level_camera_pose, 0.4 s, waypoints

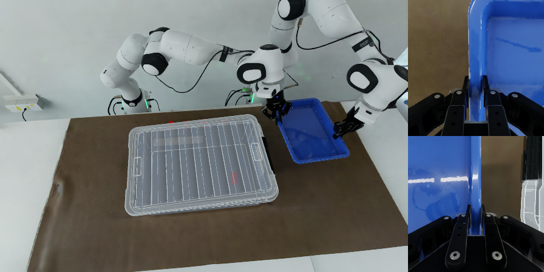R 343 842 615, 29 88 -38, -96 25 -16, 17. L 594 846 539, -16 98 -9, -97 -17 -16, 19. Camera 1036, 0 84 54, 100 0 0
R586710404529588462404525484017 L649712385484598491403483484019

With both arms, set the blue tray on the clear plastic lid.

R566695400530588463405526483000 L629695381488599498402488484000
